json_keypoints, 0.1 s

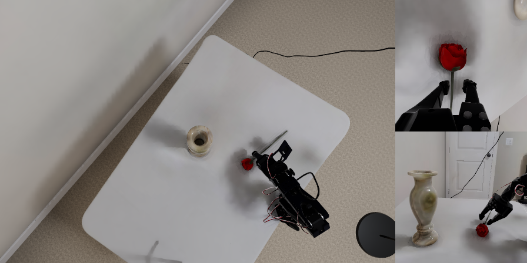R 174 -51 41, 45 -16 -88, 88 -8 47, 17. Camera 261 136 975, 12 -12 -99, -74 -68 0
{"arm": {"points": [119.9, -32.3, 146.8, 157.4, -49.9, 32.6, 190.3, -52.8, 50.0]}}

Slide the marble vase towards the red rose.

{"arm": {"points": [119.9, -32.3, 146.8, 155.4, -49.7, 31.6, 192.3, -53.0, 51.1]}}
